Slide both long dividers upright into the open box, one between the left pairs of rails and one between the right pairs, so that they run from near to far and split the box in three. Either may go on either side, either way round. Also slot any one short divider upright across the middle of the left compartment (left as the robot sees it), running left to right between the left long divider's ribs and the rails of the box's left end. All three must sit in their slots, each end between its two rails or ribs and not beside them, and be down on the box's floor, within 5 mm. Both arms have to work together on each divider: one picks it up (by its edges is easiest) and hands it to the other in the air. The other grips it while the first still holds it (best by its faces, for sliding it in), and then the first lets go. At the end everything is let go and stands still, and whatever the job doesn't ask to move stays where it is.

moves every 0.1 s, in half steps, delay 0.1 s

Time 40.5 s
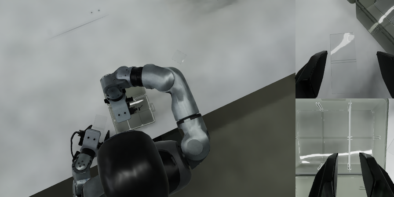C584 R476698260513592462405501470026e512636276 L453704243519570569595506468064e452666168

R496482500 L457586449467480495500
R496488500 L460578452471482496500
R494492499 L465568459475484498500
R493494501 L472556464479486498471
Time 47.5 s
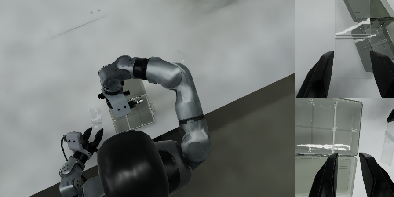C584 R471684262497591459409480462026e515629277 L452697244533554577589454494046e455671170

R484466506501494518500 L530466522516492459490
R483466504501494518500 L533466521516492457490e515510506
R484470502499494517500 L533468519516492457490e518508503
R484474502500496515500 L533468519516492459490
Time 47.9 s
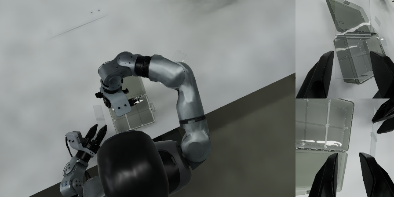C584 R469679263491591459413473459026e516627277 L457693247539541582577437495046e459674172

R485480500501496513500 L529470519513494464490
R487484501502496512500 L526474516511498470490
R491490501501498507500 L517480512508500482490
R492494499 L516484509507500483490
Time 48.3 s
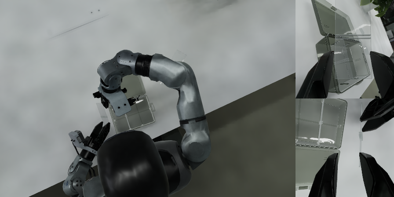C584 R467676262485590459416466457026e516626277 L462689249543527586562422493046e462675173

R493496497500498504500 L514484508506498485490
R493498497 L516484509507498483490
R493498497499496506500 L516484509507498483490
R493500497 L516484509506500485490
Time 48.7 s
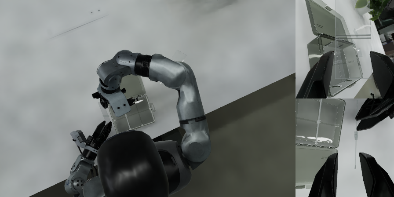C584 R466676262484590459417465456026e516626277 L464688250544522587555417493046e464676174

R493500497 L515484511506500485490
R495500496 L511486509507500490490
R496500498 L508488506506500492490
L505490504506500496490
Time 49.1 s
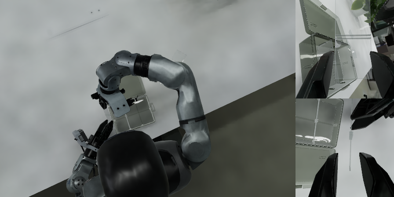C584 R465676262483590459418464455026e515626277 L465687251545518588550414492046e465676175

L503490503
L503490503
L500494504
L501494503
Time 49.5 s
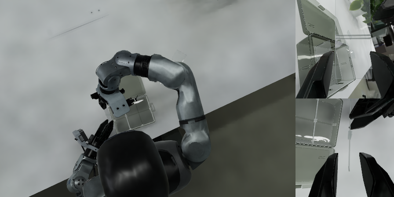C584 R465675262483589458418464455026e515626277 L466686251545516588549413491046e465677175

L501496503
hold
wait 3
R494512493498500506494
R492522488496500509494
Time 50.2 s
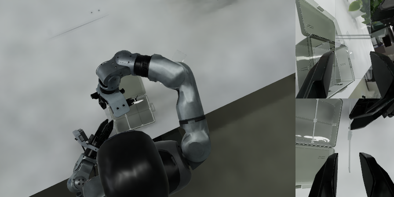C584 R465675262483589458418463456026e515627277 L466686251545515588548413490046e465677175

R491524485498500510500
R492520488499500506495
R493516491501500503495
R495514491
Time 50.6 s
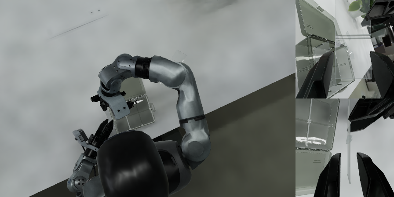C584 R463680260478588457420459457018e516629278 L466686251545515588548413490046e465677175

R495514491
R497514492
R497512492
R498510495
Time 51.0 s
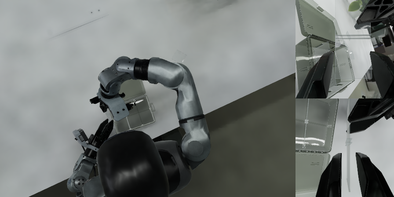C584 R462682259478588457420459457016e515630278 L466686251545515588548413490046e465677175

R500508496
R502506496500500500484
R502504496500500500484
R502502496498500499494
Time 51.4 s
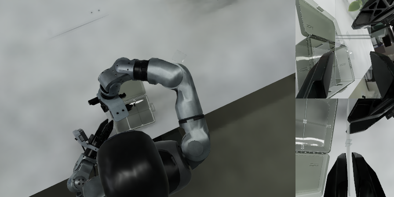C584 R462683259478588458420459457004e515631278 L466686251545515588549413490046e465677175

R500500496
R500500496
R501500494
R501500494
R501500494
R500498496
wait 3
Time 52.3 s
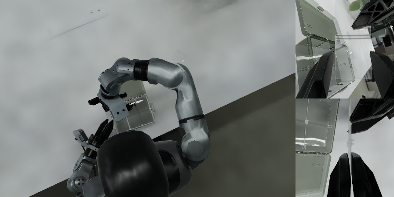C584 R462683259478588458419459457002e515631278 L466686251545516588548413491046e465677175

L500498500500500500514
L500498500500500500513
L500500500500500500509
R502504512
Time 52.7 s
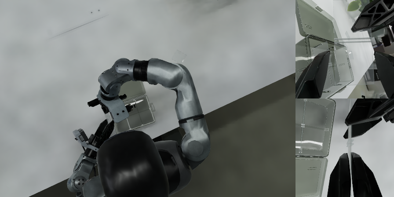C584 R462683257478586455420457457002e515631278 L466685251546515588548413490058e465677175

R502504512 L498504499
R501502509
R499502506 L486500477
R500500504 L476496455
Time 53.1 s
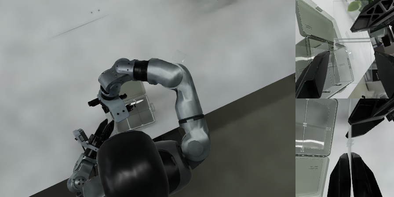C584 R462683257478587456420458457002e515631278 L466685251545515588548413489058e465677175

R518504503498502490499 L456496466502512505500
R537508505493504480499 L445494491509524508500
R553510503490506472499 L447498523509534508500
R558514503489508469499 L454504535508534508500
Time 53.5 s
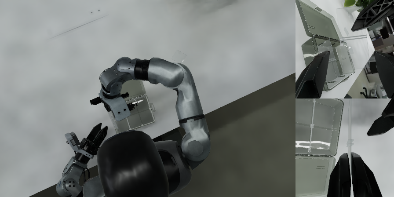C584 R466684259483588456417463458002e516631278 L459684247554513583550415481058e455674174

R559514504488508467499 L466504548506536507500
R560514502488506467499 L470506555503534508500
R559514504489506465499 L470502559502532510500
R556516507492508468499 L474502554500528511500
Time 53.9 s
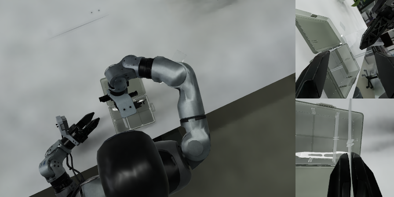C584 R475686260498587452410478464002e518631278 L454683257571512569548420465058e439673187

R546514505494506473499 L480502541498522510500
R540516504497506477499 L484502532496518509500
R534516502496504479499 L484498528496514509500
R532516501497504481499 L482496527498512510500
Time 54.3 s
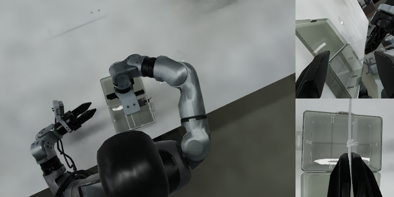C584 R483688261509586449406491467002e519632279 L451682264580516558546422457058e431670199

R528514501498502484499 L484496521499508508500
R523512501499502487499 L485496520499506508500
R520510500497502488499e492492499 L487494516499506506500
R515508500497502492499e490488498 L487494514502504505500
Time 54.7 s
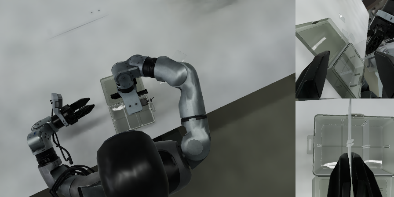C584 R487690261516584448405498468002e520633279 L450682267583520552546423456058e428667205

R511510500 L490496509
R506512501 L491494505
R502514501 L491492505
R502512501 L491490505
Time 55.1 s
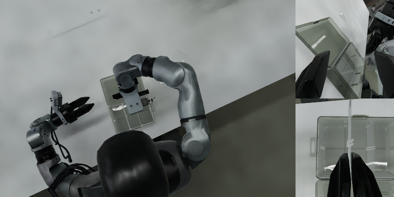C584 R488691261517583447405500469002e518632279 L450682268584520550546423455058e428666207

R504510502 L491490507
R506506502 L493492506
R506504501 L494494504
R506504501 L497496501
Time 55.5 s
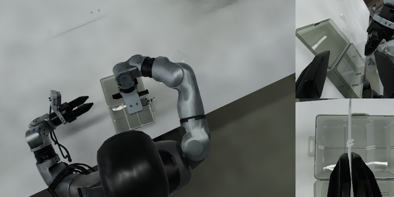C584 R488692261517583447405500469002e518633278 L449682269584521551547424454058e427666207

R506504501
R504502500
hold
hold
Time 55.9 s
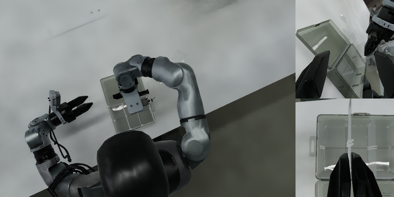C584 R488693261517583448405500469002e518633278 L449681269583521551547424454058e427666207

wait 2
R502502501502500501499
R506504501505498504499
R504508500
R502512501
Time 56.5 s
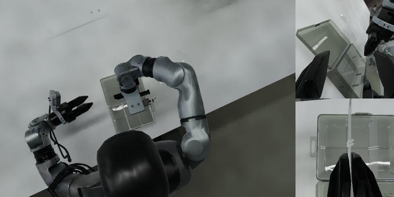C584 R489693261516584448405500469002e519633279 L449681269583521551547425454058e427666207

R497514501
R498516499
R497514501
R497514501
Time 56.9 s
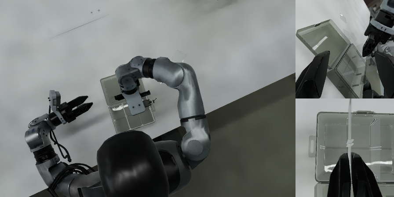C584 R489695261516585449405499468002e519633279 L449681269583521551547425454058e427666207

R497514501
R497514501
R499514502
R499516502
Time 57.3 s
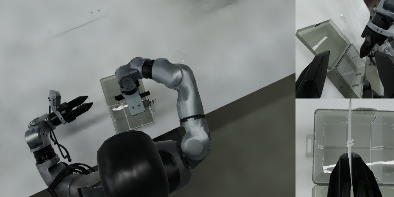C584 R489698261517585449405499468002e518635278 L449681269583521551547425454058e427666207

R500512500
R498508499
hold
hold
